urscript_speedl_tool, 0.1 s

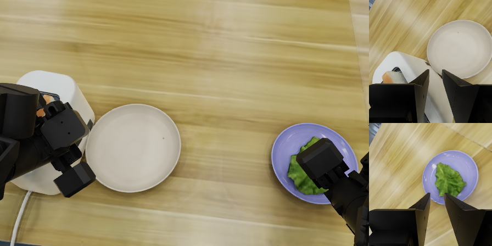R 266 575 180, 6 76 65, 63 47 -61, 23. L -212 553 249, 20 79 58, 55 40 -74, 21. Camera 728, 0 89 45, 100 0 0

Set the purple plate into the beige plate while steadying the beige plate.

speedl(in_tool([-0.007, 0.245, 0.088, -0.17, -0.22, 1.54]), a=5) # right
rq_move(185) # right
speedl(in_tool([-0.018, 0.191, 0.092, -0.44, 0.01, 1.84]), a=5) # left
rq_move(194) # left
